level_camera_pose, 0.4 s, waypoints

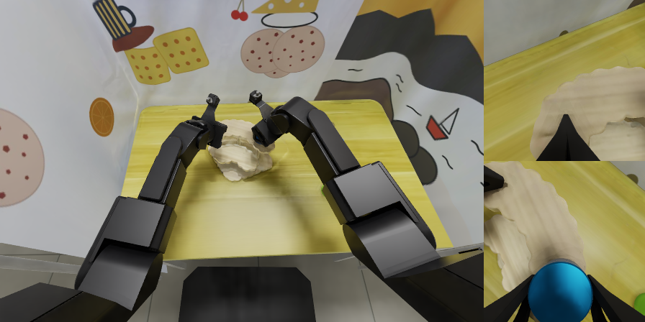R 63 530 409, -33 88 34, 72 0 70, 55. L -74 539 436, 32 65 68, 90 0 -43, 0. Base. Camera 668, 0 86 50, 100 0 0
R516632352467588534572500570055 L481635359532565568590500457000 B500500500

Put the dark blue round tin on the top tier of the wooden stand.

R516633352468589533571499570085 L480641355531569565590500457000
